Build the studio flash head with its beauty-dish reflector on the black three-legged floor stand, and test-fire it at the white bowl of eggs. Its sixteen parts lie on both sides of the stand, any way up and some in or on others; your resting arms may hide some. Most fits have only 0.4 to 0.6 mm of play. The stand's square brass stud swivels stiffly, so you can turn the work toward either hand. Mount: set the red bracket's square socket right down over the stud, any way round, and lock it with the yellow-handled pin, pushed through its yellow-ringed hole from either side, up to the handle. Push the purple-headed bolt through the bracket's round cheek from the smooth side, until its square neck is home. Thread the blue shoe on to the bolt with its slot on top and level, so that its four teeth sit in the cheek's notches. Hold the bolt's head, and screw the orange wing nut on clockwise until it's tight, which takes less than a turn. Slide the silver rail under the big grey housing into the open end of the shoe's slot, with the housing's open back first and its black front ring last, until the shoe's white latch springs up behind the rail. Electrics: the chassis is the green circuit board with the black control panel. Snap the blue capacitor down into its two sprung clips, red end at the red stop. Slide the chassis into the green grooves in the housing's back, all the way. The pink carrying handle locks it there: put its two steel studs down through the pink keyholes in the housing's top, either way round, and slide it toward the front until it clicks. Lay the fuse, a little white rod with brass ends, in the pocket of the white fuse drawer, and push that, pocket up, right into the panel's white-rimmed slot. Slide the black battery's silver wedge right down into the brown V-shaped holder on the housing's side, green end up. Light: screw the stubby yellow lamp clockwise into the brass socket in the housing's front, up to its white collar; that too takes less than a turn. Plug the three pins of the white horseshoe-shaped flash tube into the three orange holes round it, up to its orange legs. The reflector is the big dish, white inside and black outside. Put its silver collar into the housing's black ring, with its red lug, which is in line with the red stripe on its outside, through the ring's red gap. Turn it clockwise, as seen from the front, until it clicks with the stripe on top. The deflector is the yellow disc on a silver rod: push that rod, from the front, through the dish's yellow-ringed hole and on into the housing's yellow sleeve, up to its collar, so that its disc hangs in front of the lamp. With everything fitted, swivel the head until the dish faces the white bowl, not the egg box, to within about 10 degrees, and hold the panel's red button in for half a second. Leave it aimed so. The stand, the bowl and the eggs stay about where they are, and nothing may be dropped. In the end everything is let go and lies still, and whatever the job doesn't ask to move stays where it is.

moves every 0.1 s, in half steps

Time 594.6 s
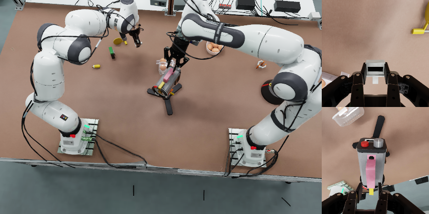C569 R515743394473588460584501446036e618659340 L464798475505600500464502593036e406678383

L580546543500520506490
L582550543502524508490
L590552546502526506490
L576550541502520506490
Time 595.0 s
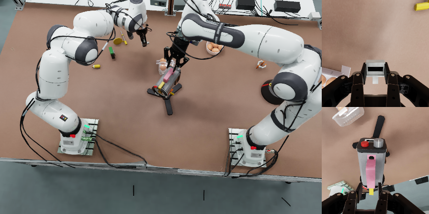C569 R515743394473588460584501446036e618659340 L476800478505600500475502597036e411685387

L578556541502524506490
L578562543502528506490
L574560541502528506490
L570568541502532506490
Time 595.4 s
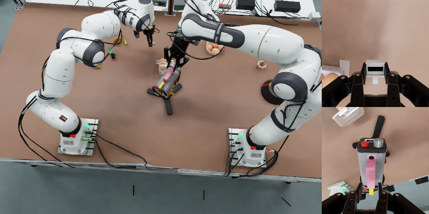C569 R515743394473588460584501446036e618659340 L486803481504600499489501599036e416694391

L560574538502534504490
L543568534502526504490
L527570529502520504490
L517568525502518506490
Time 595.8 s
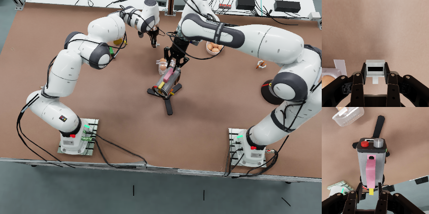C569 R515743394473588460584501446036e618659340 L492809483505600499503501600036e419703394

L509558520502514506490
L507556516502508504490
L505554514
L503554514
